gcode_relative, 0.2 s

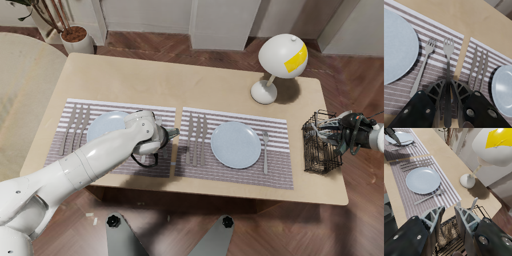R 517 -463 199, 49 39 -78, 78 -59 20, 27. L 517 50 64, 37 -17 -91, 24 -93 27, 9. Camera 148 9 849, 48 -7 -88, 1 -100 9

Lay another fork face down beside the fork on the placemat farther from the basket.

T1 G91 G1 X7.5 Y-11.5 Z-3.4 A-6.8 B2.4 C4.7 S28.2
T2 G91 G1 X1.4 Y13.5 Z-4.7 A4.3 B-1.9 C-4.3 S0.0
